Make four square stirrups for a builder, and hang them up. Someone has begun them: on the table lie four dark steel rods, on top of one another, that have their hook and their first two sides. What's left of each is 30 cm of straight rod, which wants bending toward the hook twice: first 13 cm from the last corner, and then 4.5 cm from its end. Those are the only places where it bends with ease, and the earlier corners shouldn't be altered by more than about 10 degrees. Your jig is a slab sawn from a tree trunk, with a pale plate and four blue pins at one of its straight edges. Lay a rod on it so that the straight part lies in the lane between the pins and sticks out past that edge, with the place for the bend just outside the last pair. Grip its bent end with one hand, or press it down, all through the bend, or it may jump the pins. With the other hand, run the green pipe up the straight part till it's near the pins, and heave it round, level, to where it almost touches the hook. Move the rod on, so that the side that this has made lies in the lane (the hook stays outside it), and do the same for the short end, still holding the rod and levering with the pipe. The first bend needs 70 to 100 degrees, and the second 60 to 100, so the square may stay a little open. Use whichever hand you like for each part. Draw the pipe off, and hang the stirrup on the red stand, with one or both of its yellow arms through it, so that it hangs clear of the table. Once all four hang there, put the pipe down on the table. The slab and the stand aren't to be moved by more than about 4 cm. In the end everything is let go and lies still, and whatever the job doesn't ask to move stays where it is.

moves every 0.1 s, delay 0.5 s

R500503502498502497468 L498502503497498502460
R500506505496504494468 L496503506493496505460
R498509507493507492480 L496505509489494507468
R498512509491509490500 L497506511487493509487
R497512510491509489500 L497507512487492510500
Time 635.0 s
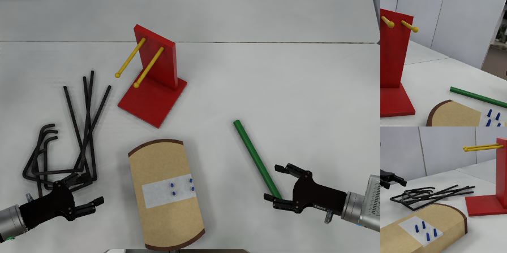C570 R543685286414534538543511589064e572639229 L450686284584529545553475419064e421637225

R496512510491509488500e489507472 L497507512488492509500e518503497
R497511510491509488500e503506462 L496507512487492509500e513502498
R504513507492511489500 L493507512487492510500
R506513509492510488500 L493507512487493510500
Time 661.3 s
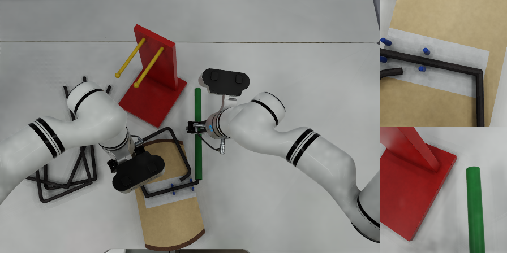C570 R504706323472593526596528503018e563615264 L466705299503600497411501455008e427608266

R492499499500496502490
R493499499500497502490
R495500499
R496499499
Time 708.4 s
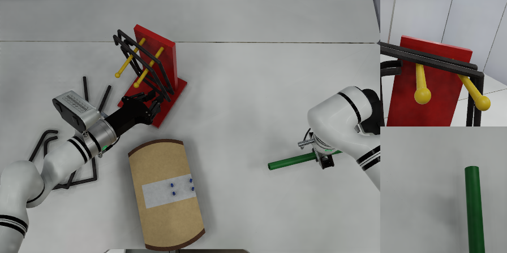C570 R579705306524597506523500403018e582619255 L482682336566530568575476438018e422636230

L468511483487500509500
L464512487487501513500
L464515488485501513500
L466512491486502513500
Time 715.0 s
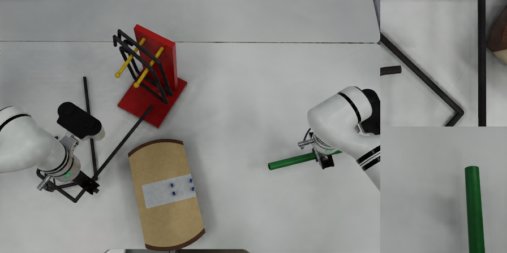C570 R579705306524597506523500403018e582619255 L443704288504600496580495440008e403603257

L530496499502514501492
L531495499502512500492
L529495499501513500492
L528496500501513501492
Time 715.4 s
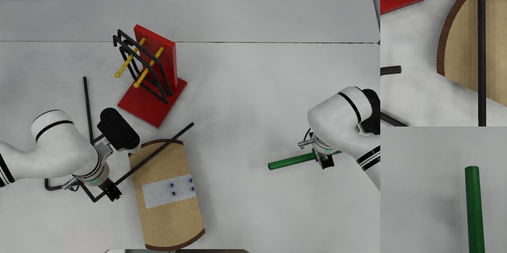C570 R579705306524597506523500403018e582619255 L456702286502600497562496422008e411605262

L530496499501512500492e524505505
L517497498500507500492e513506501
L513498499501505500492
L512498500501506500492
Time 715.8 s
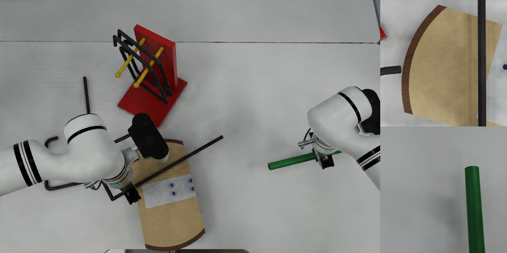C570 R579705306524597506523500403018e582619255 L467700285501600498548498412008e419605265

L515497500501507500492
L512498500501505500492
L510498499500504500492
L508498500500503500492
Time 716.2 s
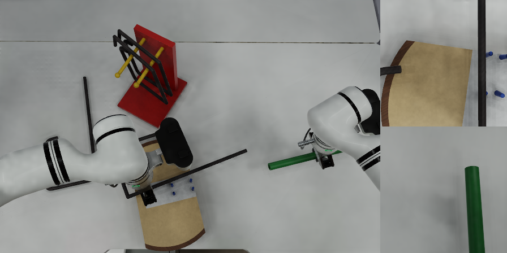C570 R579705306524597506523500403018e582619255 L476699284501600499535499406008e427606267

L508498500500503500492
L508498500500503500492
L507498500500503500492
L507498499
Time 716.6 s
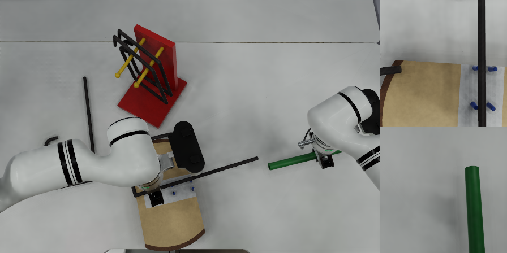C570 R579705306524597506523500403018e582619255 L481699284501600500529499404008e431606268

L504499499
L502499500
hold
hold
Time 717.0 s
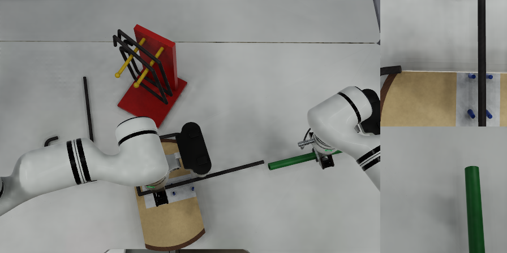C570 R579705306524597506523500403018e582619255 L483698284501600500525500403008e433605269

L502499500
L502499500
hold
hold
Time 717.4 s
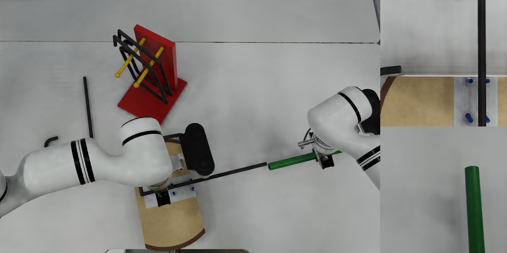C570 R579705306524597506523500403018e582619255 L485698284500600500524500403008e434605269

hold
L500506500
L500511500
L500512499
R500500501 L500507499
L500506500
L499507501
L499507500
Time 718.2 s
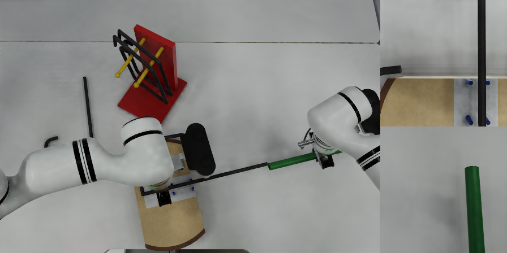C570 R579705306524597506523500403018e582619255 L485699284501600500523499403008e435606269

L500506500
L500506500
L499506500
L499506500
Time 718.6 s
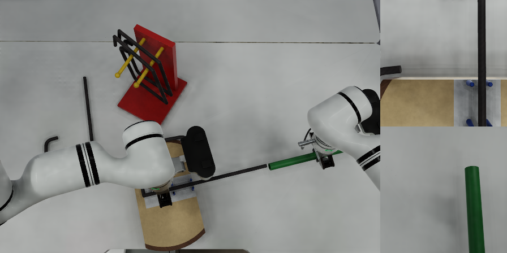C570 R579705306524597505523500403018e582619255 L485702284501600499523499403008e435607268

L500504501
hold
hold
hold
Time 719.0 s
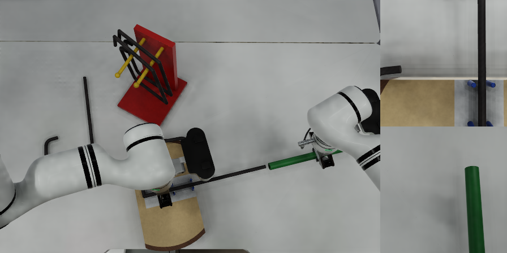C570 R579705306524597506523500403018e582619255 L485705284501600499523499403008e436608267

hold
hold
hold
hold
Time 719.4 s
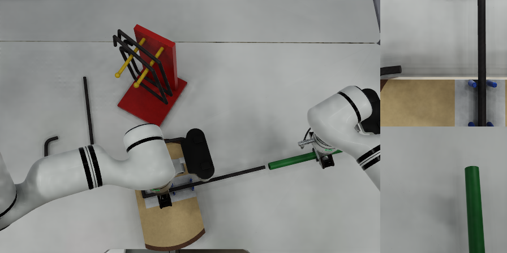C570 R579705306524597506523500403018e582619255 L485705284501600499523499403008e436609267

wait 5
R499498500
R497496499
R496497499
R496498499
R495499498
R494500499
R492500498
R491500497
R480500494
R469500492
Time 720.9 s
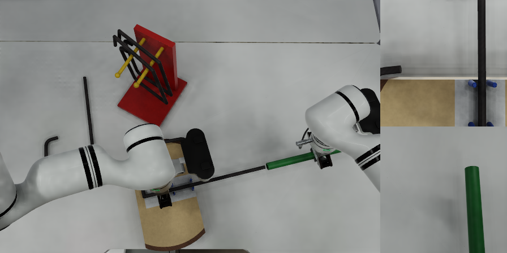C570 R577704306524597506523500403018e582619255 L485705284501600499523499403008e436609267

R462501492 L500501501
R464501492 L500501501
R464500491 L500502502
R464500491e475508500 L499502502
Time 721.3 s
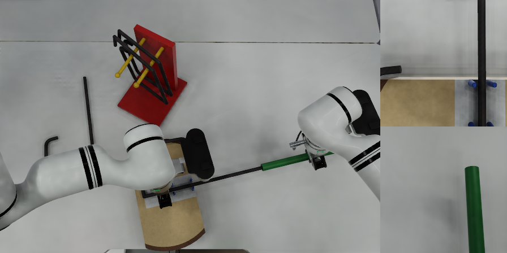C570 R573704305524597506523500403018e580620255 L485705284501600499523499403008e436609267

R463500492e474507500 L500501502
R463501491 L500501502e502497502
R464501492 L499502502
R474500504503491501490 L500501502
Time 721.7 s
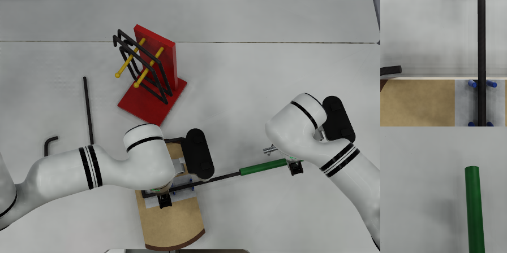C570 R559704302524597506522500403018e572622257 L485705284501600499523499403008e436609267

R482499515506484502490 L500501502
R489500522508483503490 L499502502
R490500522508483504490 L499502502
R490500521508483504490 L500501502
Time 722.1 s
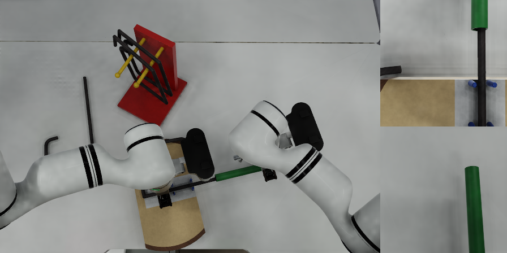C570 R544705299524597505523500403018e563624257 L485705284501600499523499403008e436608268

R489500521508483505490e519497499 L500501502
R487500520507483505490e519496499 L499502502
R487499520506483505490 L499502502
R485499518506483506490 L500501501
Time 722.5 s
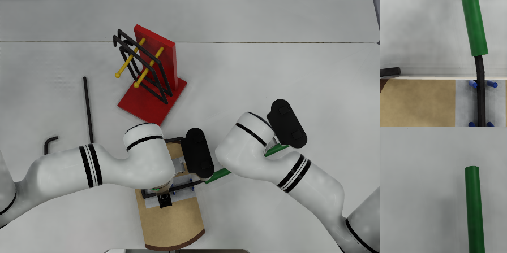C570 R537705304518597518543508410018e563624257 L485705284501600499524499403008e436608268

R484499517506483507490 L500501501
R483499516506483507490 L499501502
R482499514505483506490 L499501502
R480499513503482504490 L500501501
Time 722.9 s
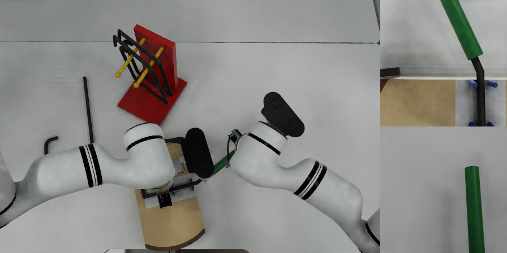C570 R532705312506595530564520426018e569624256 L485705284501600499524499403008e436608268

R478499512501482502490
R477499511500482501490e487495510 L499501501
R476499509500481500490e484495510 L499501501
R484499505501489500490 L499501501
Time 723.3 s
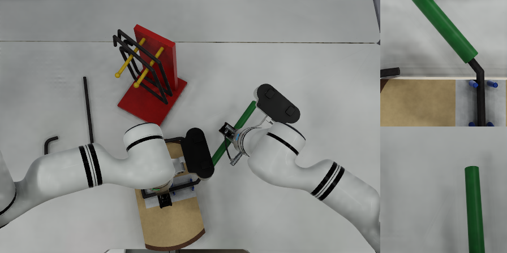C570 R525705319488592537579531447018e574623255 L485705284501600499524499403008e436608268

R485498503501491501490
R482499503500488501490
R482499503500488501490
R489499501500494500490
